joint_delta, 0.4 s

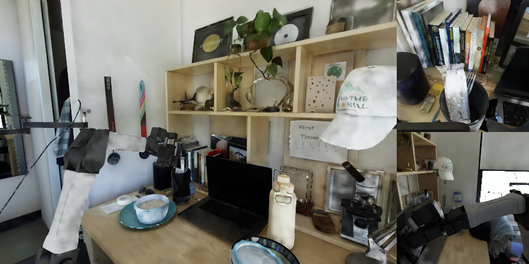R joints 24 112 96 -11 1 0, 521 229 216, 83 35 -44, 39 -92 0, 68. Camera 9 -559 517, 65 75 -13, 76 -65 -1

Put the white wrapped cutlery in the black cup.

R500455577319496498499
